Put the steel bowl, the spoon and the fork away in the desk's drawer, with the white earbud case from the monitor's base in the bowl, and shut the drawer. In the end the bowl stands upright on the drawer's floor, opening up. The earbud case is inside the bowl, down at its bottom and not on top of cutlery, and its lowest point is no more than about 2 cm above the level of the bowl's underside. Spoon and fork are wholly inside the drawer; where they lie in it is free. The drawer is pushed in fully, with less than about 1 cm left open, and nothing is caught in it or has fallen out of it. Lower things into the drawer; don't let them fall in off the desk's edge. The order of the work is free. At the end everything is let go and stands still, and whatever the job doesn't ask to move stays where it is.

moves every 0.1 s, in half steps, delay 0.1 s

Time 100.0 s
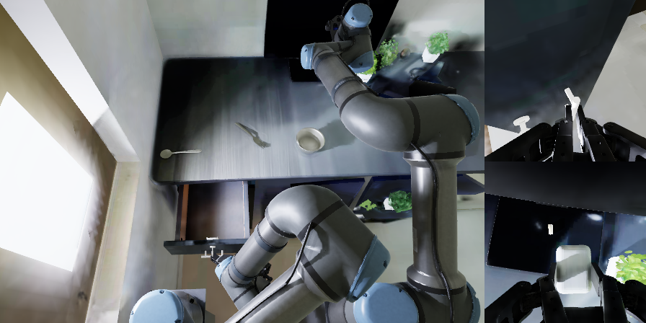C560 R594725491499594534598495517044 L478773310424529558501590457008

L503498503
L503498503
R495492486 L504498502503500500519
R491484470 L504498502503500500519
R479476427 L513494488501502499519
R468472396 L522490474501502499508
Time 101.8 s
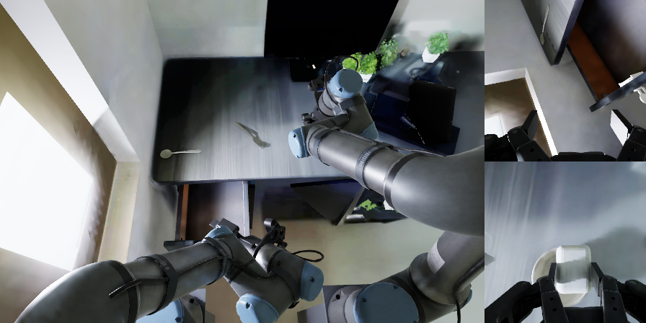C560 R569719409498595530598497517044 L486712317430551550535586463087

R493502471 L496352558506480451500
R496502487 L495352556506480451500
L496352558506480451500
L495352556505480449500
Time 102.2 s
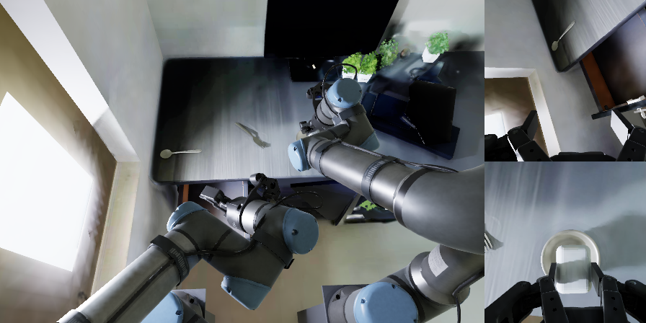C560 R567719403498595530598497517044 L485685327443569545565571472087

L495352556505482449500
L497352555505480452500
L497352555505480452500
L498354557505480452500
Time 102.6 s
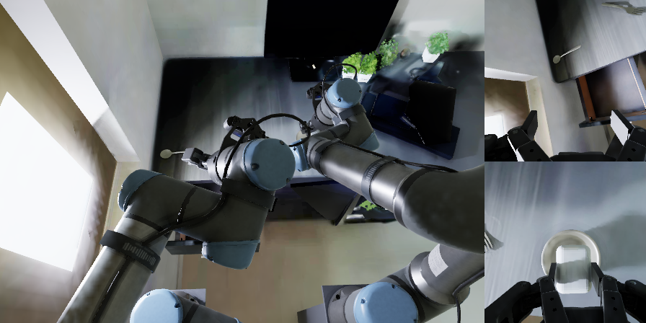C560 R567719403498595530598497517044 L485658338462583541586548483087

L495352556505480449500
L498354557505480449500
L498364551503482453500
L500378547503484459500
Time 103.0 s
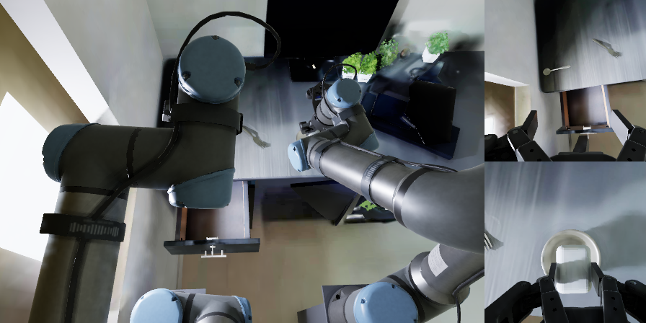C560 R567719403498595530598497517044 L484631349485590541598518496087

L499414531501488472500
L499444520501490480500
L500478506500496492500
L500490500
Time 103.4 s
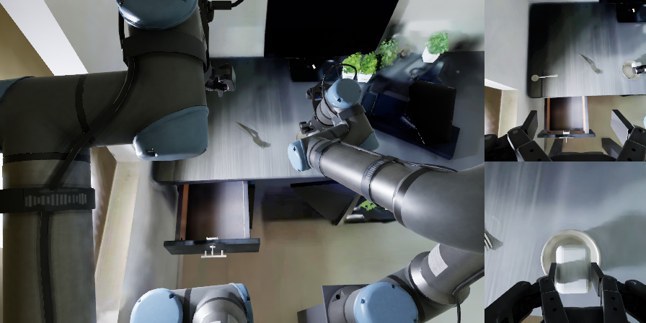C560 R567719403498596530598497517044 L484616355498591542600501502087

hold
hold
hold
hold
hold
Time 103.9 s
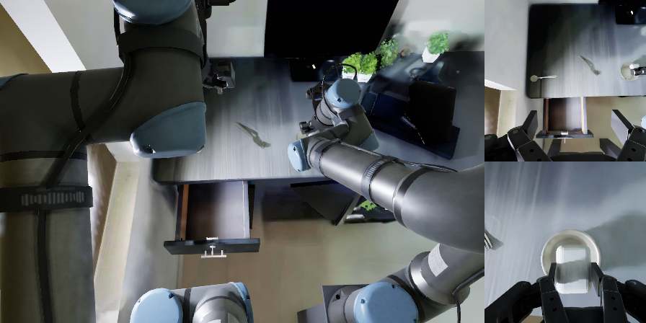C560 R567719403498596530598497517044 L484615355499591542600500503087

hold
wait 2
R500514503
R500528506
R501556510
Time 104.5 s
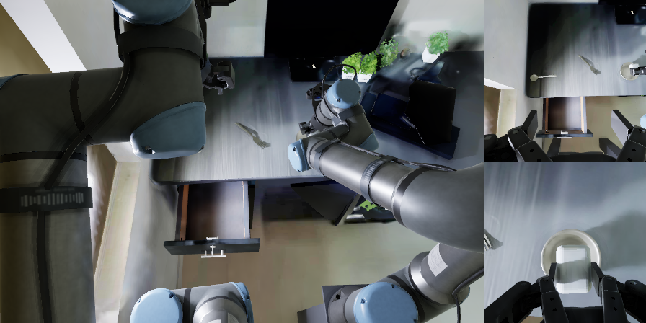C560 R567721403498596529598497517044 L484615355499591542600500503087

R501570510
R501570507
R501558504
R501542501
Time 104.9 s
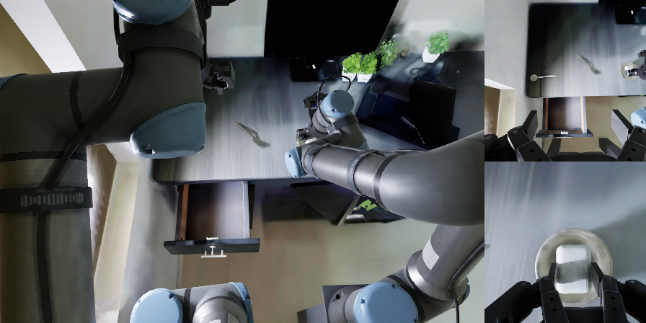C560 R566732405498596529598497517044 L484615355499591542600500503087

R503532500
R503518500
R501510501
R501504501500500500514
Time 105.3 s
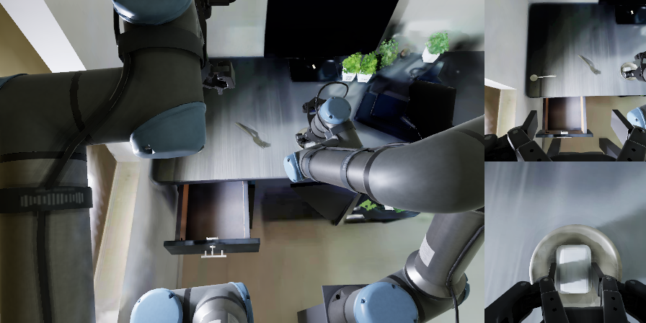C560 R567738405498596529598497517044 L484615355499591542600500503087

R500502500500500500508
R501500501500500500508
hold
hold
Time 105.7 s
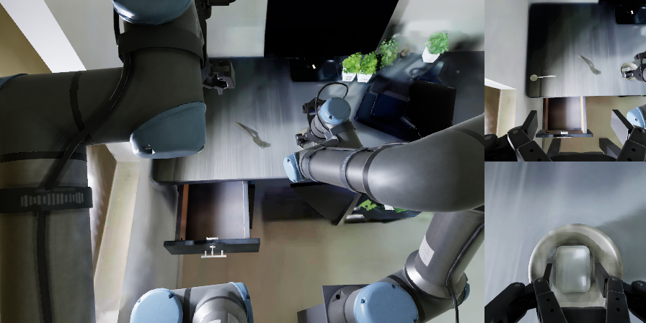C560 R567738405498596529598497517052 L484615355499591542600500503087

hold
hold
R499480499
R499460496
R510436496497500508476
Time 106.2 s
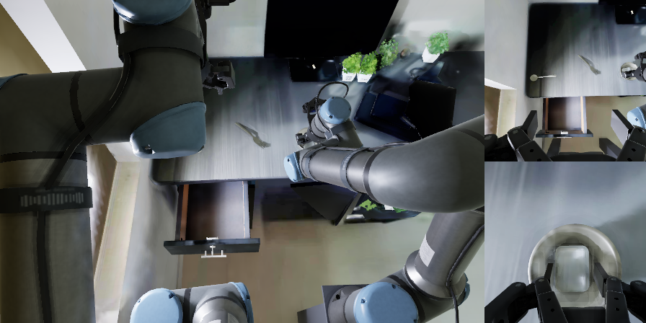C560 R567737405498596529598497517052 L484615355499591542600500503087

R521428497494500517476
R551450505485500536477
R570476511478500547491
R567498514481500545500
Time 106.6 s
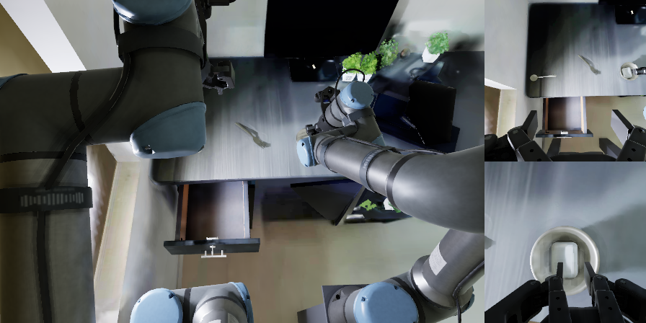C560 R573726405484596523598512517028 L484615355499591542600500503087

R545500507486500532500
R518500502494500514500
R510500502497500506500
hold
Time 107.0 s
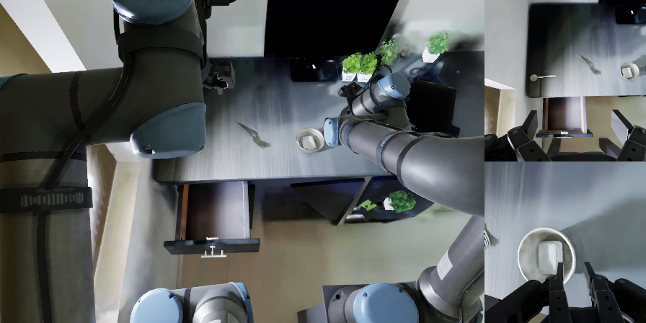C560 R581726406467593515594531515027 L484615355499591542600500503087

hold
R494510500
R491520503
R484536504
R481544506
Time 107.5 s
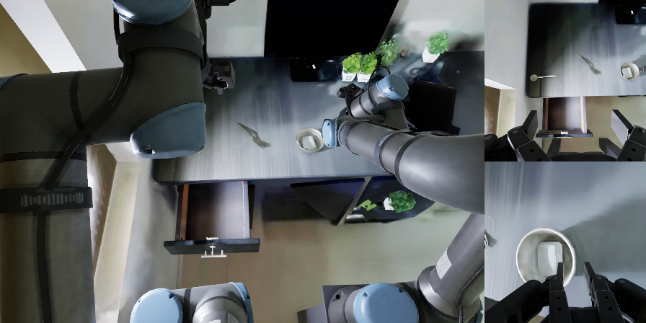C560 R580729406467593515594531515027 L484615355499591542600500503087

R484538504
R490528504
R496514501
R496510501
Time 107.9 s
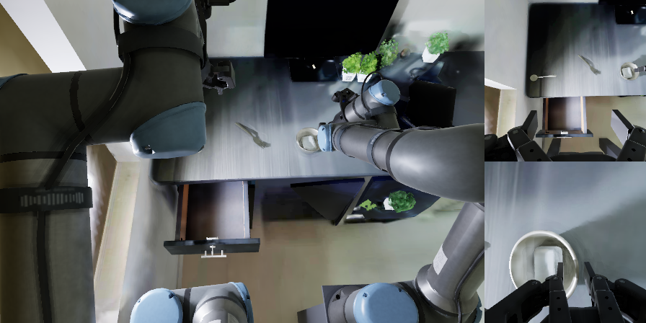C560 R577735407467593515594531515027 L484615355499591542600500503087

R497504500500498500473
R497504500500498500473
R497502500500498500475
R497500500500500500490
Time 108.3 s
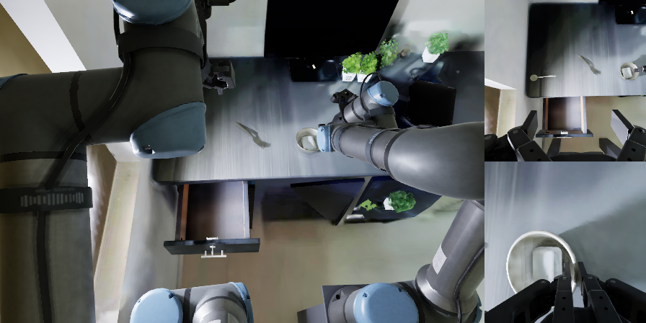C560 R577736407467593515594531516009 L484615355499591542600500503087

R497480500500500500494
R497460500500500500494
R499442501500500500494
R499442501
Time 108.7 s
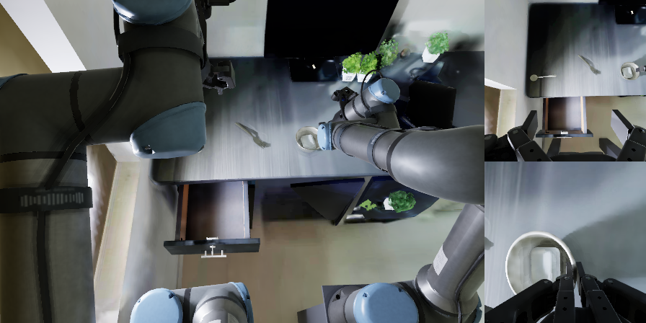C560 R577732407467593515594531516007 L484615355499591542600500503087

R499462501
R499482501
hold
hold
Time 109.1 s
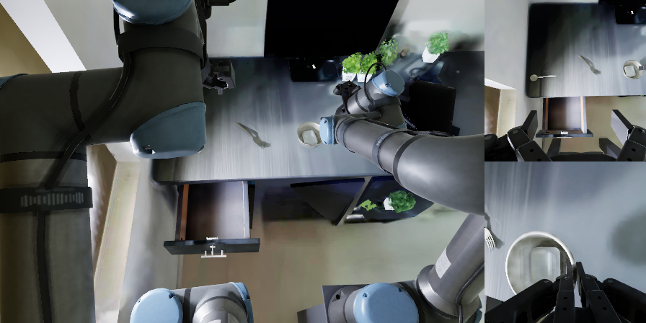C560 R577726407467593515594531516007 L484615355499591542600500503087

hold
R485498492
R468498483
R427498459501504501494
R396496444
R368496429500506500494
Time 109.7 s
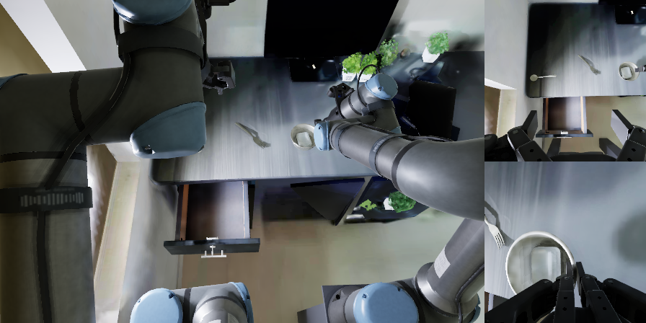C560 R568725403467593516594531515007 L484615355499591542600500503087

R364494427500506500494
R357496423500506500494
R357496423500506500494
R357496423500506500494
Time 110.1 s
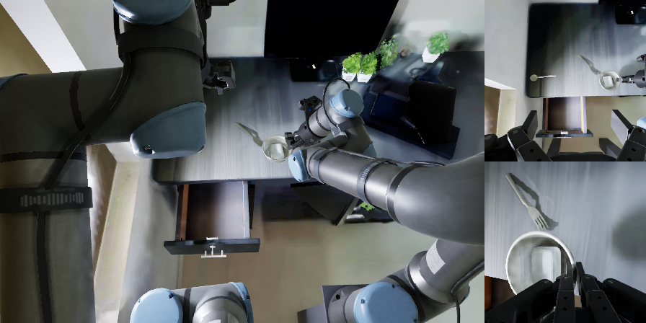C560 R543724389467593517594531512007 L484615355499591542600500503087

R359494421500506500494
R357494423500506500494
R357496423500506500494
R358496424500506500494
